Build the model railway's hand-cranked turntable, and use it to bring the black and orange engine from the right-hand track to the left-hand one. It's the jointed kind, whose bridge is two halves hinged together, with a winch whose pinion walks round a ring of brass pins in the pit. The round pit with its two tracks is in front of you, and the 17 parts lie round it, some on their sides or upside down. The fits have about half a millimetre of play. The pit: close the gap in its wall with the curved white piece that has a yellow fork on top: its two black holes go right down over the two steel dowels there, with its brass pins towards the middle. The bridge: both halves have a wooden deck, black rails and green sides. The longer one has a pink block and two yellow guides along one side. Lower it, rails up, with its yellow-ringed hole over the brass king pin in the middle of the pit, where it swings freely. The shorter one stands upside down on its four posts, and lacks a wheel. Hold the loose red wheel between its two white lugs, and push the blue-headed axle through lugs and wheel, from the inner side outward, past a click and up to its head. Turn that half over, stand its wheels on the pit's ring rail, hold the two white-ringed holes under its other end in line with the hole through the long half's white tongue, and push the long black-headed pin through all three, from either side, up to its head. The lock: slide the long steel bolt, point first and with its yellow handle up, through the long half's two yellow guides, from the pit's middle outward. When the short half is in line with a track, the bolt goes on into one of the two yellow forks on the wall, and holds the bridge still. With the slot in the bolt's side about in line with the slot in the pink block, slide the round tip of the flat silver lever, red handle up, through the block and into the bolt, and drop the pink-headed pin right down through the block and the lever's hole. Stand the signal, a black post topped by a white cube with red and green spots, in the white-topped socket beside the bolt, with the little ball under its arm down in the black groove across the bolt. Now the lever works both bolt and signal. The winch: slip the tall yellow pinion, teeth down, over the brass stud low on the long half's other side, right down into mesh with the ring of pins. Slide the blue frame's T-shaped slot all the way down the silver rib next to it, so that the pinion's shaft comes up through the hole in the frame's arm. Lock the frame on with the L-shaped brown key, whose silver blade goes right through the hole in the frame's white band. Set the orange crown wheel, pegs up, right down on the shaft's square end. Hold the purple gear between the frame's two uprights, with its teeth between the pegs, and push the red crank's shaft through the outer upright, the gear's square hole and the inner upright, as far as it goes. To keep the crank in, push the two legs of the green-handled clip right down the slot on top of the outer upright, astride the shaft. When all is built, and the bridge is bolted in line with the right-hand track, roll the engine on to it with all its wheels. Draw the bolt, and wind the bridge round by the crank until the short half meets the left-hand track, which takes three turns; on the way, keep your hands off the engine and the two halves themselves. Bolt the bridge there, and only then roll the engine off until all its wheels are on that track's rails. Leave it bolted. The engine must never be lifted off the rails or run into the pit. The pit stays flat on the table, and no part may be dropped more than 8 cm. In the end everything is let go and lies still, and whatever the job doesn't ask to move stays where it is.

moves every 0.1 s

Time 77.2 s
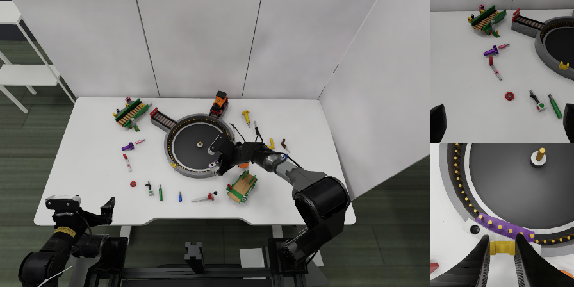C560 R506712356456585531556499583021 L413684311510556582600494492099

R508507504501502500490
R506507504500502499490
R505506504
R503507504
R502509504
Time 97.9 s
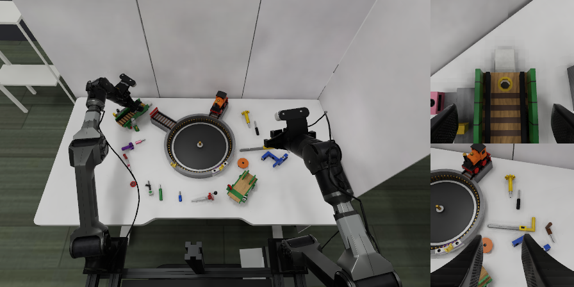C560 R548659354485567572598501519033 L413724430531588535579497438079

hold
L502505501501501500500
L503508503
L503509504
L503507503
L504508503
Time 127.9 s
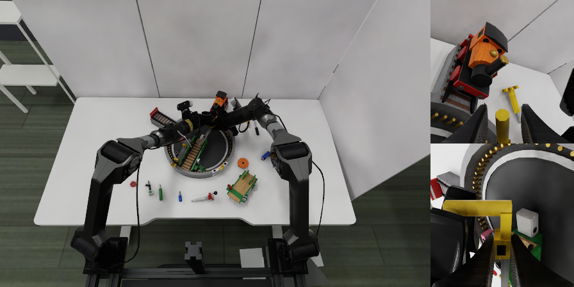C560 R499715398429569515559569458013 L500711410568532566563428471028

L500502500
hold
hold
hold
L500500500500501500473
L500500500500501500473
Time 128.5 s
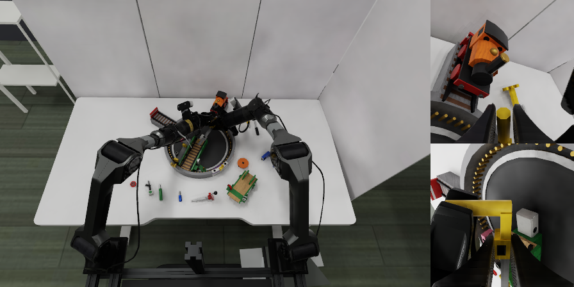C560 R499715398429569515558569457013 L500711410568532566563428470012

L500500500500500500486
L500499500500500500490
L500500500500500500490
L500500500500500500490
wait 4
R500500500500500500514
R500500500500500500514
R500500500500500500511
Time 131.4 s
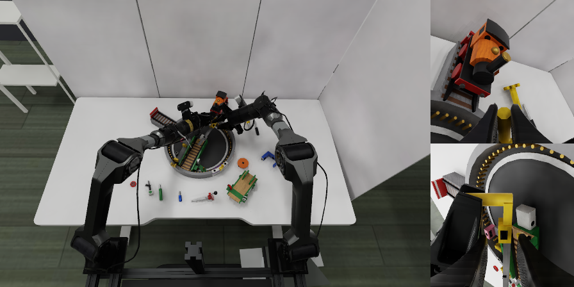C560 R504710397430569516558569457027 L500712410568533565563428470011

R512495483502501492509 L497477503508499502490
R516495478507501486500 L493472507514498507490
R518495478511501482500 L490470510518496510490
R516497481515500481500 L487478512519495514490
R515499484516499480500 L485486512518494516490
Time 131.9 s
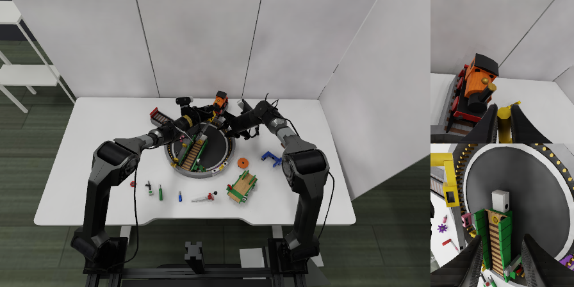C560 R510707386445580522572560465034 L497703413563527573572444458011

R514500487517498481500 L484494512516494518490
R513500489518497482500 L484499511515494519490
R511500490519496483500 L484505511513494521490
R510500492519494483500 L484509511511494522490
R508499493520493484500 L484519510508494523490
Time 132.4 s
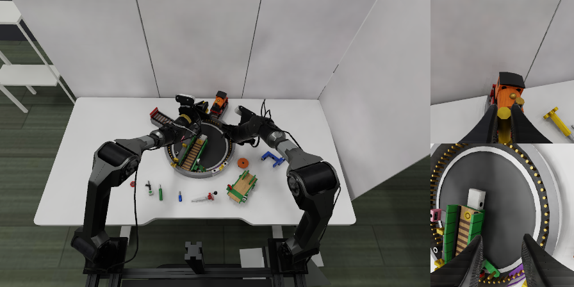C560 R514707379464585537588545483034 L491703417551527582586476455011

R507499494520492485500 L484528510506494523490
R505498495520490487500 L488536508503496520490
R503498496520489488500 L491538507501497516490
R501498496520488489500 L495533505500498509490
R499498496521486489500 L497526504500498504490
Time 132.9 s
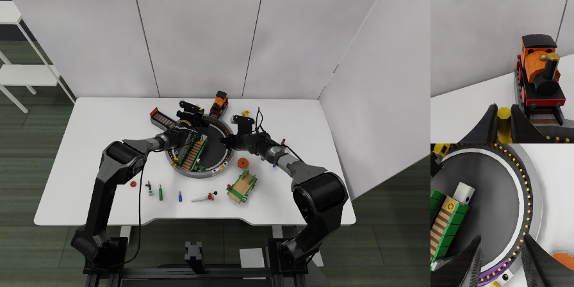C560 R517708374473581552596528507034 L487718419541537584590498457011

R496497495520485491500 L499513504
R493497495520484492500 L499504504
R490497494519483494500 L500498504503499499490
R488497494519481494500 L499497504503499499490
R485498493518480496500 L500498504
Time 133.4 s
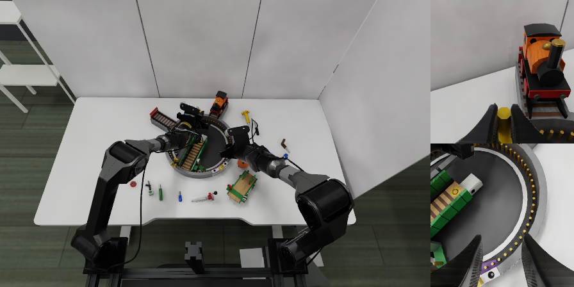C560 R515709370469571563594511533034 L487720419540537584590499457011

R483498492517479497500 L499499503
R479498490516477499500 L499499503
R477498488514477501500 L500499502
R474499485512476503500
R473501484511475504500
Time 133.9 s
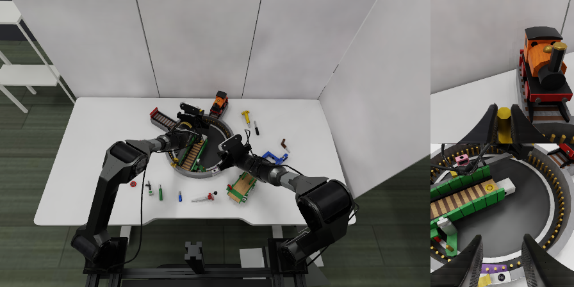C560 R508709365451560563578499562034 L487720420540535585591499458011

R473504484509475505500
R473508483506475506500
R472510483504475507500
R472511484502476507500
R479508488500483506500
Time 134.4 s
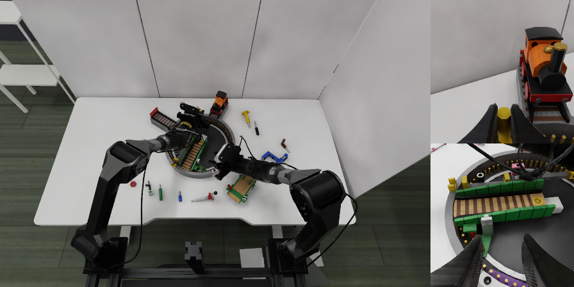C560 R499713358429552548554496584034 L487720420540535585591499458011

R481507496500488505500
R482506504500492505500
R482506507500493505500
R484506507500494505500
R488503505500495504500
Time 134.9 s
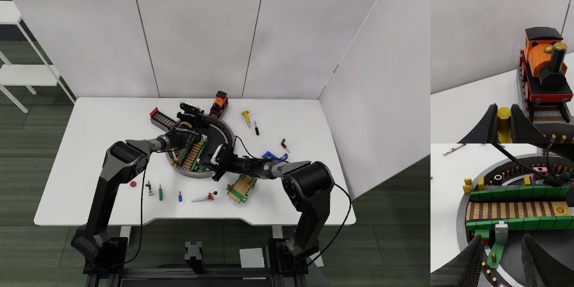C560 R494716359423549540545499589034 L487720420540535585591499458011

R490503504501497503500
R491504504501498503500
R491506504500498503500
R491505505500499503500
R491504505
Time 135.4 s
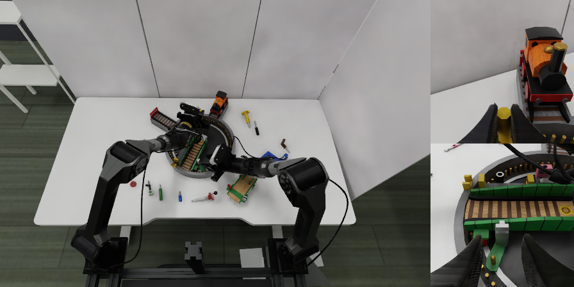C560 R493719360422550538543499590034 L487720420540535585591499458011

R492501504
R493499503500500503500
R494498503500500503500
R494498503500500503500
R494498503500499503500
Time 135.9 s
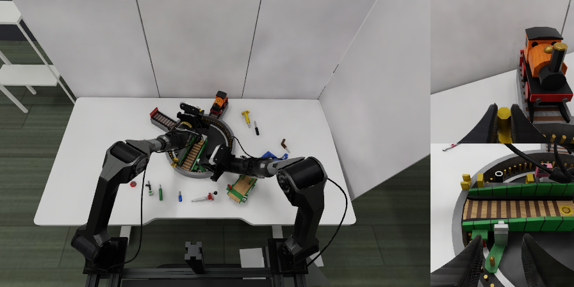C560 R492720360422549538544499590034 L487720420540535585591499458011

R494498503
R495498502
R497499500
hold
hold
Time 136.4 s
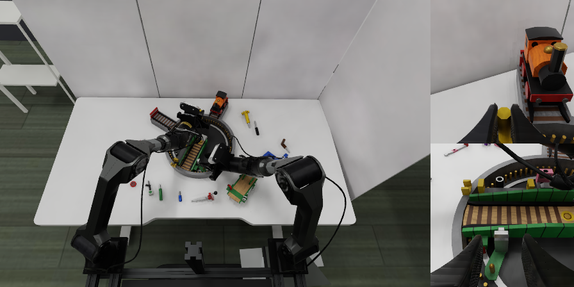C560 R491719361421547538543500590034 L487720420540535585591499458011

hold
hold
R497505501
R494508503
R493510503
R495506503
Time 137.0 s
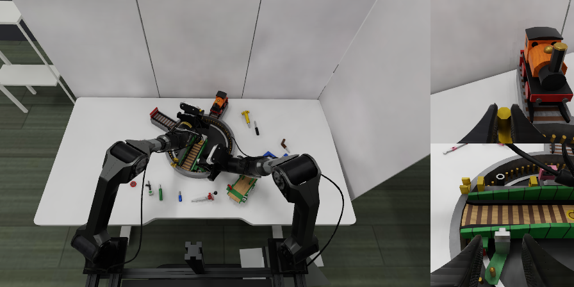C560 R489722361421548537543501590034 L487720420540535585591499458011

R496505502
R496505502
R495506502
R495507503
R496505503
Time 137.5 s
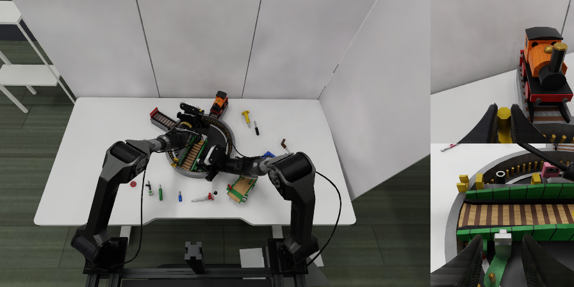C560 R487724362421548537543501590034 L487720420540535585591499458011

R497504502
R499502501
hold
hold
hold
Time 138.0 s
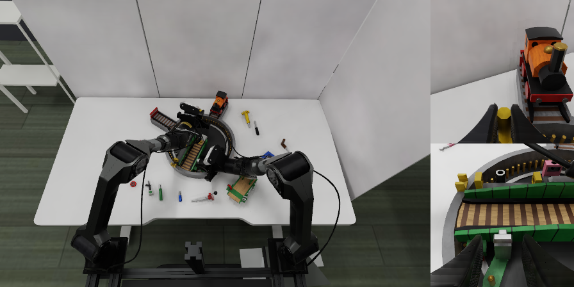C560 R487725362421548538543500590034 L487720420540535585591499458011

R500500501501500500467
R500500500501500500466
R500500500501500500481
R500500500501500500485
R500500500500500500485
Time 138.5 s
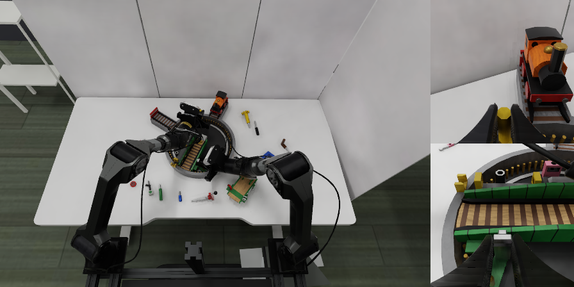C560 R487725362421547538543500590016 L487720420540535585591499458011

R500500500500500500485
R501500500
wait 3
L499499497
L498499494500501500490
L498499494
L498497495
L499494497
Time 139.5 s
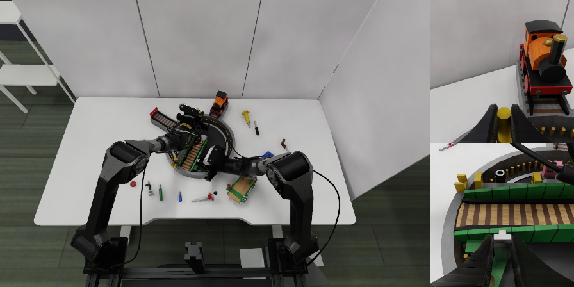C560 R487725362421547538543500590016 L487721419540536584591499458011

L499494498
L500494498
L500494498
L500495499
L500497499
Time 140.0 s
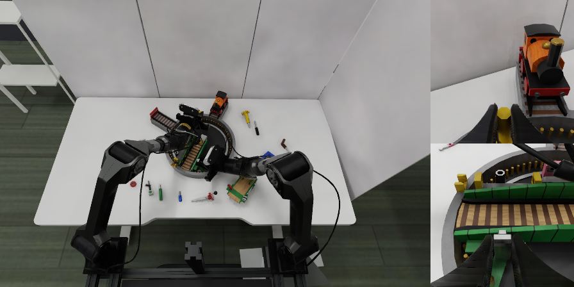C560 R487725362421547538543500590016 L487720418540535584590499457011

L500499499
L500500499
L500500499
L499500497
L499500496
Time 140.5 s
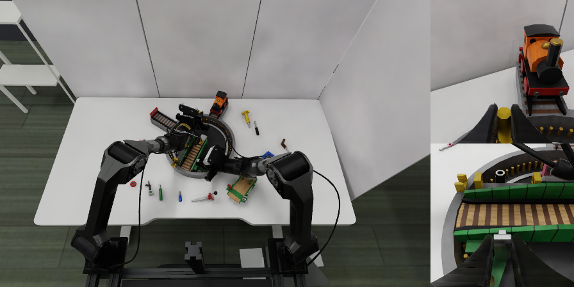C560 R487725362421547538543500590016 L486720417540535584590499457011

L498500495
L499500494
L500500496
L501500498
hold
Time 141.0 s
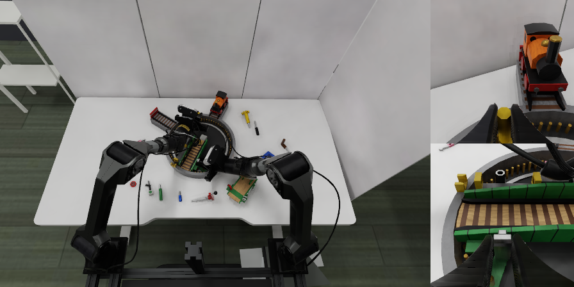C560 R487725362421547538543500590016 L486720416540535585591499458011

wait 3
L499500494
L497500490
L495500487
L494500487
L494500487
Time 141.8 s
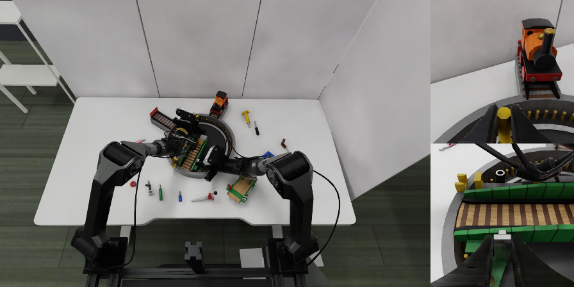C560 R487725362420547538543500590016 L484720412540536584590499457011

L495500487
L494500487
L494500487
L496500491
L497500492
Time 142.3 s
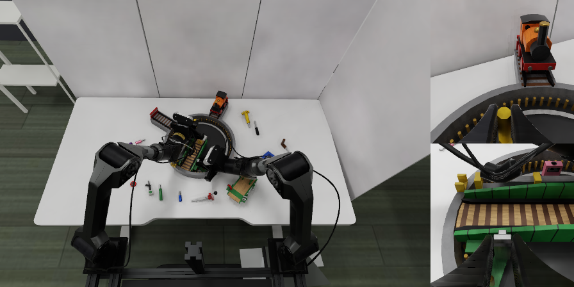C560 R487725362420547538543500590016 L482720407540535584590499457011

L497500493
L496500492
L496500492
L496500492
L497500493
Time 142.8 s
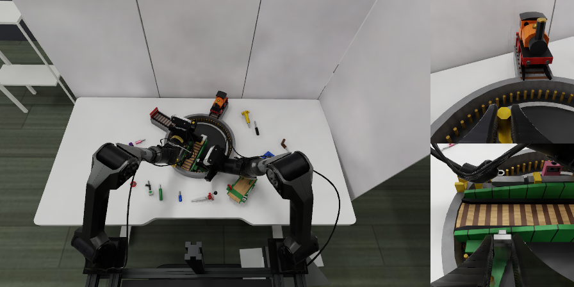C560 R487725362420547538543500590016 L480719403540535584590499457011

L498500495
L498499497
hold
hold
hold
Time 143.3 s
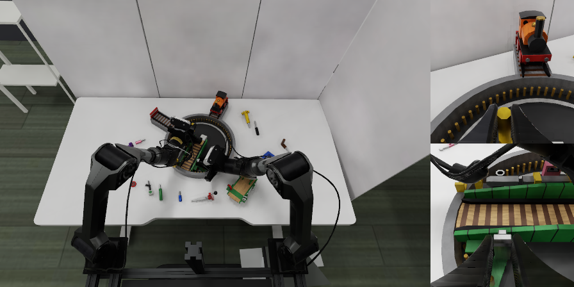C560 R487725362420547538543500590016 L479720402540535584590499457011

hold
L499499499
L499500497
L499500497
L499499497
L499500498
L499500498
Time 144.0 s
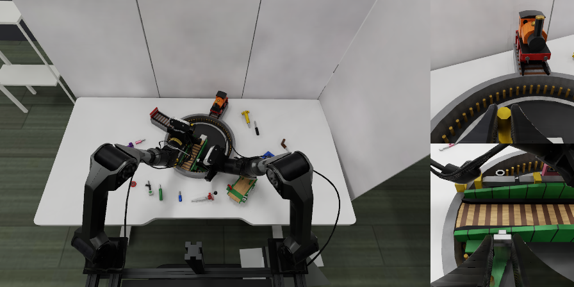C560 R487725362420547538543500590016 L479719401540535584590499457011

L499499498
L499500497
L499500497
L499500496
L499500496
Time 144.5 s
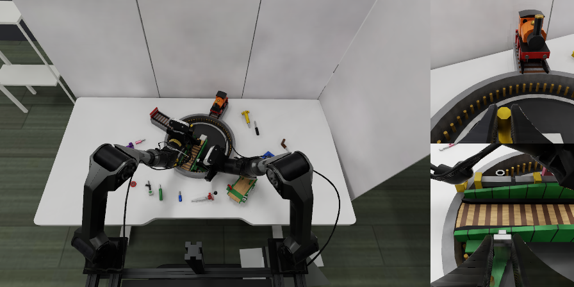C560 R487725362420547538543500590016 L478719400540535585590499457011

L499500496
L499500497
hold
hold
hold
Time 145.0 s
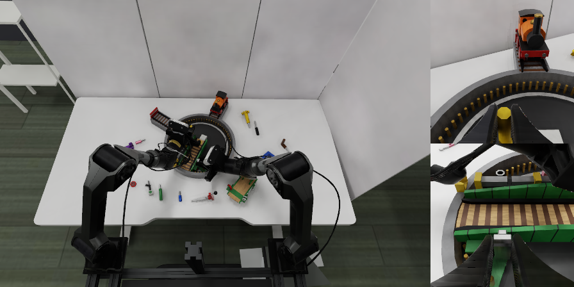C560 R487725362420547538543500590016 L478719399540535585590499457011

hold
L499501497499500499490
L498501495
L498501495
L498501495
L497501493
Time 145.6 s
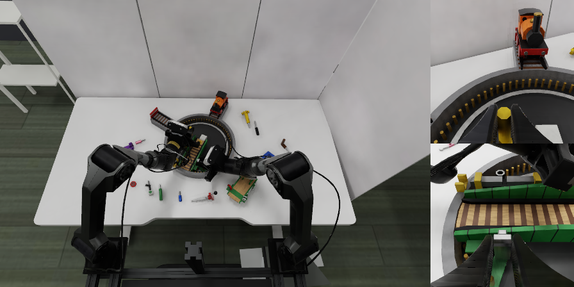C560 R487725362420547538543500590016 L477719397540535584590498457011

L498501494
L498501494
L498501494
L498501495
L499501497
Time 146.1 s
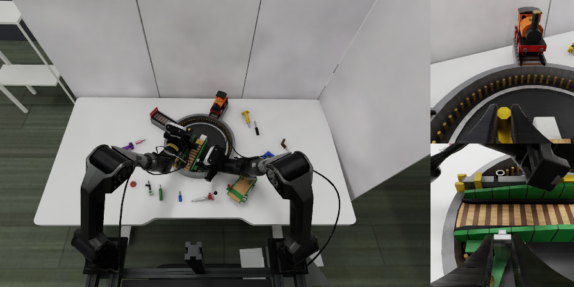C560 R487725362420547538543500590016 L476719395541535584590498457011

hold
hold
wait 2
R500500500500500500514 L500501499499500500514
R500500500500500500514 L500501499499500500514
R500500500500500499511 L500501499499500500511
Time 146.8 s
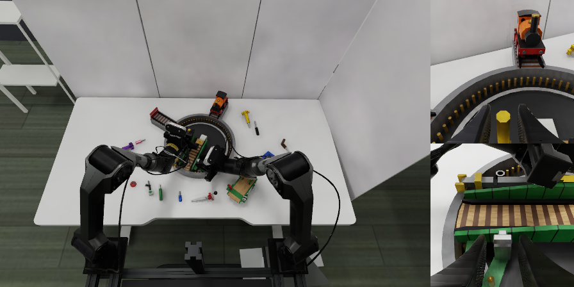C560 R486725362420547538543500590028 L476718395541534585590498457023

L499504500
L499505500
L499504500
L499504500
L499504500
L499504500
L499503500
L499503500
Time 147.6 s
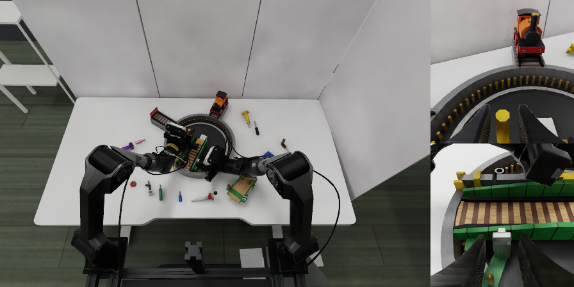C560 R487726362421548538543500590028 L477719395541535584590498457023

R499498501 L499502500
R499498501
hold
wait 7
R506492497 L496493493
R513484494 L493485485
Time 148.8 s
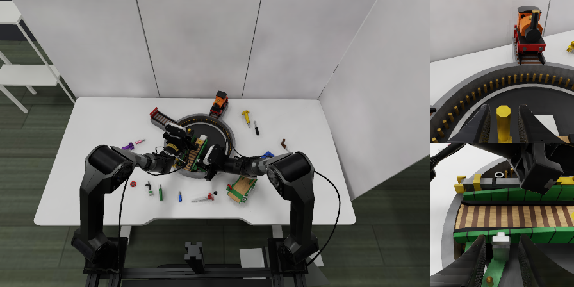C560 R487723362421547538543499590028 L476719394541536584590498457023

R522476494502503499500 L485481481499500504500
R530474495502506496500 L480478481498500507500
R530479496502507495500 L480482484498500508500
R531480502503511493500 L473490489496500512505
R533480506504515492500 L467498494494501516506
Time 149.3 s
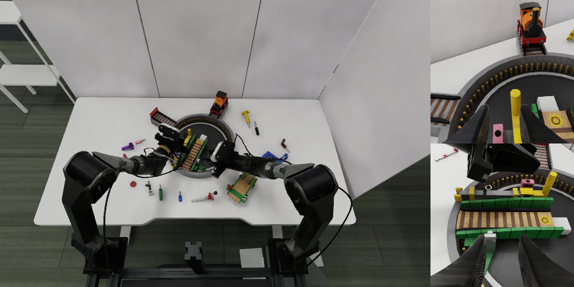C560 R496710362426548547549491587028 L468714387537544582589507456027

R527487506503513493500 L473500497494501513500
R528485506503514493500 L473502497493501513500
R531483506503515493500 L472502496492502514500
R529484505503514494500 L474501496494502513500
R530483503502515494500 L473500496493503512500
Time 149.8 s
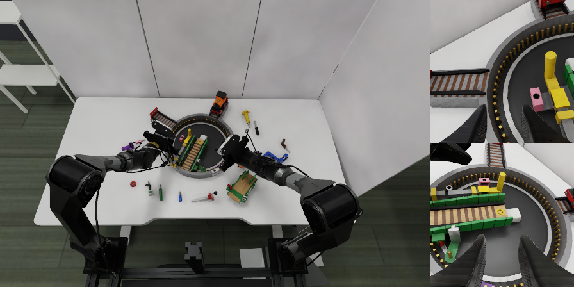C560 R507700365441550564564480574028 L456716386529559575585520452029

R532481501501516495500 L472499496493504512500
R531482500500515495500 L473499495492504511500
R533481499499515496500 L473498495492505511500
R534480498498516497500 L473498494492506511500
R533478498498516498500 L473498494492506511500
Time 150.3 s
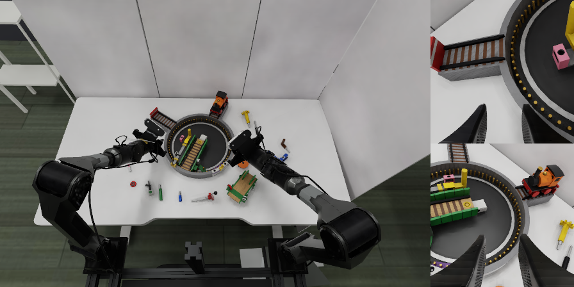C560 R519690365459551575576474559028 L444719383523573565579525444029

R533475497496517500500 L472499493491507510500
R533473496495517502500 L472499493491508510500
R533473494495516502500 L473499492490509509500
R532473492493515503500 L473499491490509507500
R533473491492515504500 L472499490489509505500
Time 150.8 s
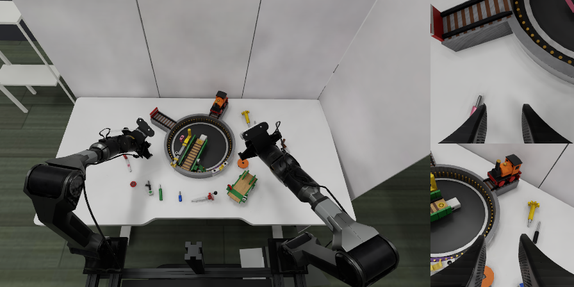C560 R531677362475554580588479542028 L431721379519584550568526431029

R530475490492514504500 L474499491489509504500
R529475488491513506500 L473499489488510503500
R529474486490513507500 L471500488487511502500
R524478487491510507500 L475502488488510501500
R519481488492508507500 L476504486488512498500
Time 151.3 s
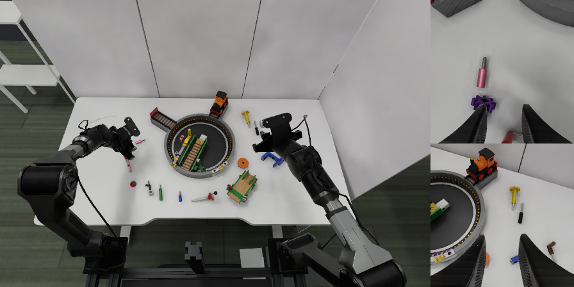C560 R542666358484561578596491527028 L418721375520592533557517420029

R516485489492506506500 L477505486488512496500
R513487491493505505500 L480504487489511496500
R509490492495504504500 L484505489490510495500
R507493494496503503500 L487505491492508495500
R506494496497502503500 L491505492493508495500
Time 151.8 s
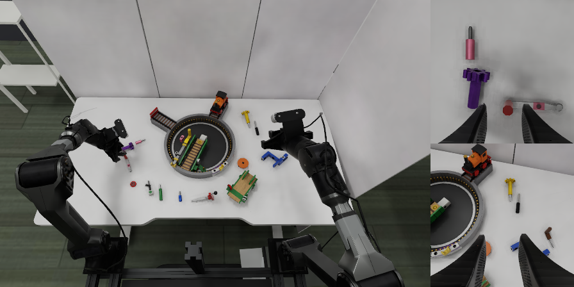C560 R547660354486566574598499520028 L409724371527595517546503411029

R505495497497501502500 L493504493495506495500
R502496498 L497502495496504496500
R501498499 L500504498498502497500
L503505500499501497500
L505507501
